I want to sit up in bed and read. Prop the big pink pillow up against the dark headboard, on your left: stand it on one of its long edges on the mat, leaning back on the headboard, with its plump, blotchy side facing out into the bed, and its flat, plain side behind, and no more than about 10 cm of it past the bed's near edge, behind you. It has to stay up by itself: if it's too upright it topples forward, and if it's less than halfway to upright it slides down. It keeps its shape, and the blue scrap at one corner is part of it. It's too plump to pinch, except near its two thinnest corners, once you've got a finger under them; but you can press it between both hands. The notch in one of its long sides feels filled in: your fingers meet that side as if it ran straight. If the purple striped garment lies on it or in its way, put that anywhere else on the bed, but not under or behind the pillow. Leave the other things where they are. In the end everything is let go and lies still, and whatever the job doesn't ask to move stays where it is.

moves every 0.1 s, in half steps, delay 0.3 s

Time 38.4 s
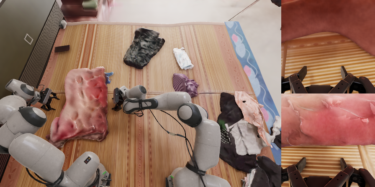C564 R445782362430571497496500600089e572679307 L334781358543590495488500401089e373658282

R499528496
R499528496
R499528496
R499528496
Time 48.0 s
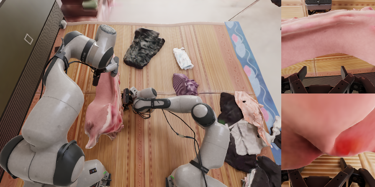C564 R458782363420560498497499600089e591687306 L437684360463592489500488401089e435614252

R491478496500498506500 L513536507491496494500
R484480498 L512536509491496494500
R484482498 L510536509491496494500
R484484498 L510536509491496494500
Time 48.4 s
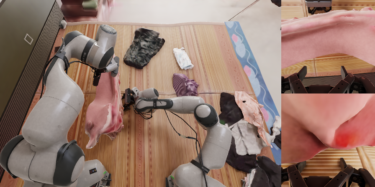C564 R460781362419559498498501600089e594688305 L437684360463592489500488401089e435614252

R486486499 L510536509491496494500
R486488499 L510536509491496494500
R487488501 L512536509491496494500
R489488503 L512536509491496494500
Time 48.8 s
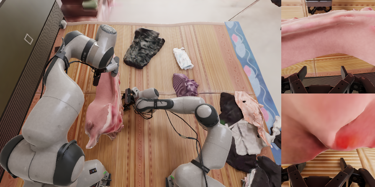C564 R460780362419558497498501600089e595689305 L437684360464592489500488401089e434614252

R492488506 L512538509491496494500
R496488507 L512538509491496494500
R500490510 L512538509491496494500
R500490510 L512538509491496494500
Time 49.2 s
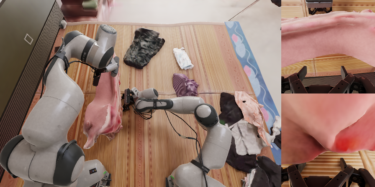C564 R458780361419558497496501600089e594689305 L437684360464592489500488401089e434614252

R500490510 L512536509491496494500
R500490510 L512536509491496494500
R500490510 L512536509491496494500
R500490510 L512538509491496494500
R500492508 L512538509491496494500
R500494506 L513538507491496494500
R501494504 L513538507491496494500
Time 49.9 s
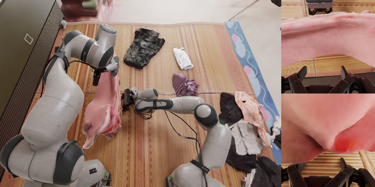C564 R458780361419558497496501600089e594688305 L437684360464592488501488401089e434614252

L511538507491496494500
R506524491 L509540506491498496500
R513552481496498493500 L506538508493498496500
R517560480496498491500 L504538509493498496500
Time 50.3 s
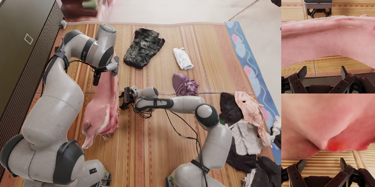C564 R456772364416555499498499600089e595688305 L438684360464593488501487401089e434614253

R517558480498498491500 L500536510493496496500
R516550485500498492500 L496536509493496496500
R517536498501500494500 L493536511493496496500
R515518506 L491536510493498496500
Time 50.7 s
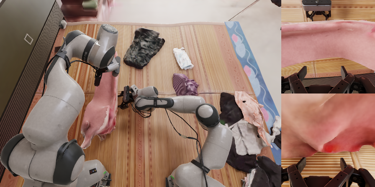C564 R456773363416555498498501600089e595688305 L439684360464593488500487401089e434614253

R510506509 L491536510493498496500
R504500507 L491536510493498496500
R502498507 L491536510493498496500
R503498505 L491536510493498496500
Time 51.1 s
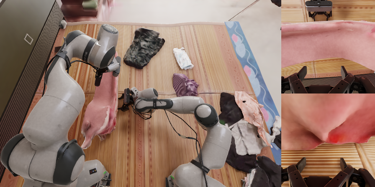C564 R457779361418557497498502600089e594688305 L440684360465593488501487401089e434614253

R501498502 L491536510493498496500
L491536510493498496500
L491534510493498496500
L491534510493498496500
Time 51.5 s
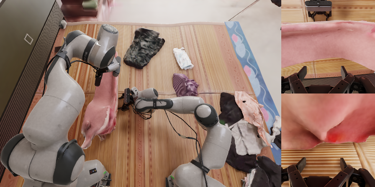C564 R458779362418557498498502600089e594688305 L440684360465593488501487401089e434614253

R505482520501496504500 L483528512493496496500
R511464540501494511500 L474524512492494498500
R513438549499494512500 L476524513492494498500
R513420549497496514500 L479524511492494498500
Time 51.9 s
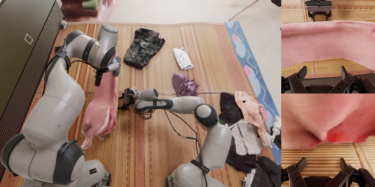C564 R458779362418557498498501600089e594688305 L440684360465593488501487401089e434614253

R507424537497498514500 L481524512492494498500
R487450517496498509500 L483524512492494498500
R468476502494498507500 L483524512492496498500
R452492492495496505500 L473524510493496496500
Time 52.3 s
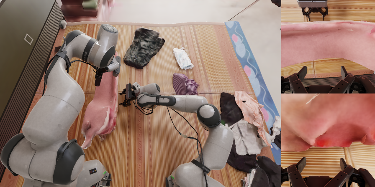C564 R460771369416555498497499600089e597688304 L440684360465593488502487401089e434614253

R443498490497496503500 L463524507493494496500
R436498490497498503500 L451524504493494496500
R433498489497498505500 L442524500492494498500
R425498487499498506500 L435524496492494498500
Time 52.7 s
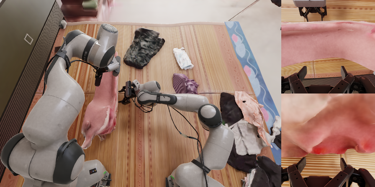C564 R458766371415553498496498600089e596687304 L439684360465593487502487401089e434614253

R419500486500498506500e441512512 L432524491493496496500
R413500486500498506500e435514513 L423524485495496497500
R407498483502498507500 L418524482495498497500
R401498477504498507500 L410524473494498499500
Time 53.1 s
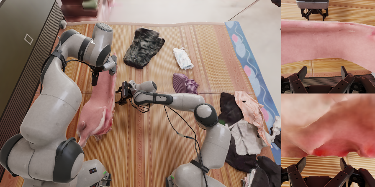C564 R451766369415553496493496600089e591688306 L434684360466593485506487401089e433614253

R396498472504498507500 L403524467497498497500
R419500478502500507500 L424524475
R420502474502500507500 L421522468497500497500
R419502469503500505500 L417522463496500499500
